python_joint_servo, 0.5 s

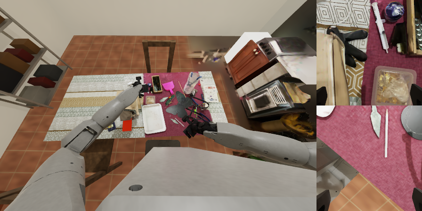R joints -22 -66 77 130 -75 -49 -38, 263 -167 200, 17 17 -97, 71 -71 0, 89. L joints 23 40 -46 -93 92 35 -57, 611 223 193, 47 6 -88, 14 -99 1, 89. Torso joints -127. Base. Head 0 68. Camera 163 62 904, 38 1 -93, 0 -100 0
right.servo_j([-0.391, -1.157, 1.342, 2.272, -1.309, -0.852, -0.662])
right.gripper.move(0.089)
left.servo_j([0.406, 0.693, -0.796, -1.618, 1.611, 0.619, -0.993])
left.gripper.move(0.089)
torso.move(-0.127)
base.move(0.000, 0.000, 0.000)
head.move(0.000, 1.183)

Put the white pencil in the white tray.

base.move(0.025, 0.001, -0.001)
